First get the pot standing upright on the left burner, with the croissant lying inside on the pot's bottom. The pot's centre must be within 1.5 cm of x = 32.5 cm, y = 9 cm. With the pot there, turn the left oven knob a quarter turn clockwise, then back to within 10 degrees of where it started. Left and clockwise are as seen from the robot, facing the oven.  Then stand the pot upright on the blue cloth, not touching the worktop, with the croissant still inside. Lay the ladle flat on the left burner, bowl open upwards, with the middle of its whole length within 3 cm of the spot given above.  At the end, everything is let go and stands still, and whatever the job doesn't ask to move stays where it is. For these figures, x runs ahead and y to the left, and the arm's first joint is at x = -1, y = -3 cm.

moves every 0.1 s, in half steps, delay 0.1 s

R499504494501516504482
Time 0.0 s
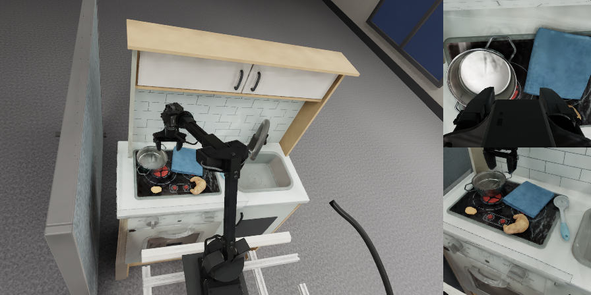C546 R503669397505600501402506482050

R497514481499532506481
R495514481501538508489
R496520477499540508500
R495520479501538508500
R495518479500536510500
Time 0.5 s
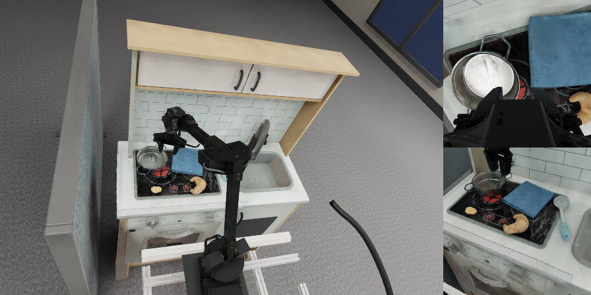C546 R503670395501600502400501506032

R498518477500540510500
R495518479501538508500
R496514485497522504500
R496512485497520504500
R495514483499526506500
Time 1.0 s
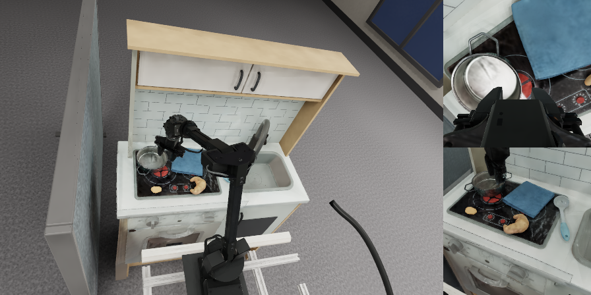C546 R503673392495600506407493537032

R495516481499524506500
R495514483499524506500
R495514483499526506500
R495514483501524506500
R494512487499514504500
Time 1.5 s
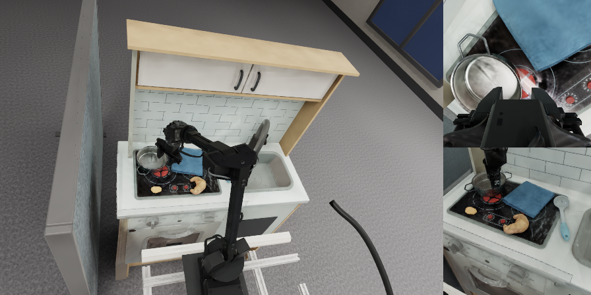C546 R502675390491599509418487556032

R495508491
R497506495
R499506496
R497506493
R499506496
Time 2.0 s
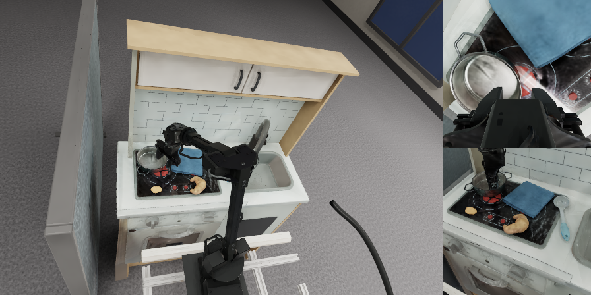C546 R502675389490599510420486559032

R498504498
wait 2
R496526497
R492548497
R497538493
R501532494
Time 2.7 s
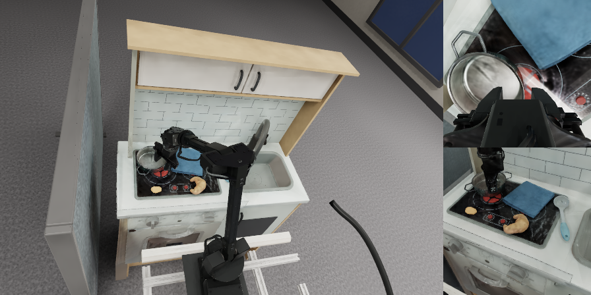C546 R500680388489599510421485559032

R500528500
R500520498498500500469
R503512496498500498469
R502504498500498498483
hold
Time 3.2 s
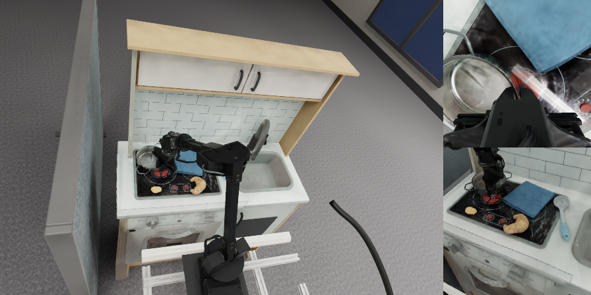C546 R500684388489599510421485560006

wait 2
R500490500
R500480500
R502462498
R500448498
R500460500
R502482498
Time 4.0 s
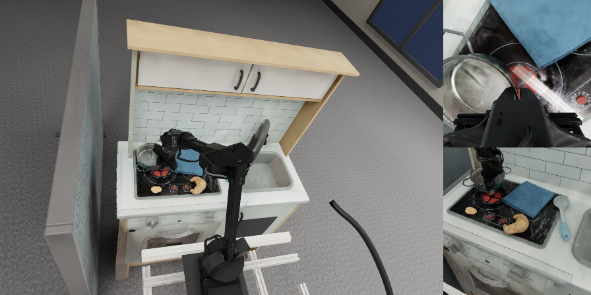C546 R500680388488599511421484560006

R502492498
R502492498
R502490498
R502490498
R500494500
R500494502
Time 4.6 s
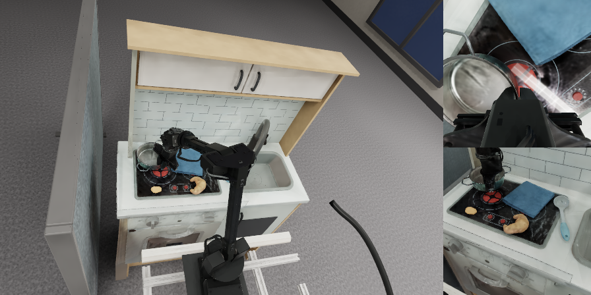C546 R500679387489599510421485560006

hold
hold
hold
hold
R520500489500492500496
R536500480500484500496
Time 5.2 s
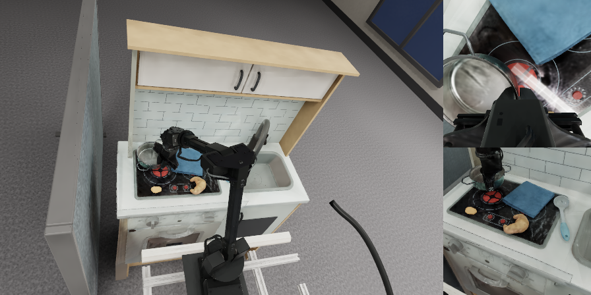C546 R500678387489599510421485559006

R529500485500490502496
R522518490500492502496
R520526491500488502496
R518528491502488500496
R514524498504492503496
